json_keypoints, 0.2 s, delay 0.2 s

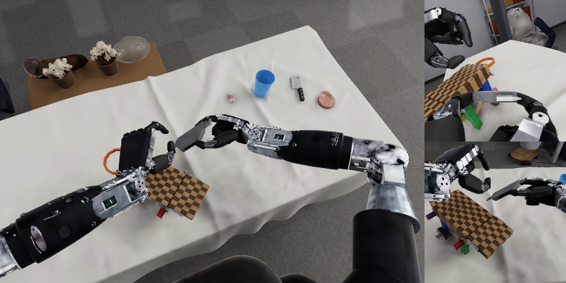R 444 -110 146, 28 94 -20, 89 -33 -31, 54, tips 28 2 146, 17 77 143, 2 26 75, -14 30 76, -32 34 79. L 434 -32 200, 47 -69 -55, 79 5 61, 19, tips -16 27 139, -5 70 135, 6 33 70, 22 35 69, 39 39 70. Camera 125 -7 764, 41 -18 -89, -39 -92 1
{"right": {"points": [410.3, -222.3, 170.5, 410.7, -97.5, 157.4, 476.4, -121.8, 134.8], "thumb": [27.9, 1.6, 145.9], "index": [17.1, 77.0, 142.6], "middle": [1.8, 26.4, 74.6], "ring": [-14.4, 29.7, 76.1], "little": [-31.7, 33.5, 78.7]}, "left": {"points": [377.7, 50.9, 266.4, 449.1, -31.2, 212.2, 418.4, -33.2, 188.7], "thumb": [-15.6, 27.4, 139.3], "index": [-5.1, 69.9, 135.4], "middle": [5.7, 33.0, 69.5], "ring": [22.1, 34.6, 68.6], "little": [38.7, 38.8, 69.5]}}

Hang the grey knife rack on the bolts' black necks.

{"right": {"points": [388.4, -209.9, 164.4, 433.1, -97.8, 167.2, 451.9, -108.1, 151.4], "thumb": [27.8, 1.4, 146.0]}, "left": {"points": [378.1, 50.4, 266.6, 452.4, -31.6, 214.7, 415.9, -34.1, 186.9], "thumb": [-15.6, 27.4, 139.2], "index": [-5.1, 69.5, 135.3]}}
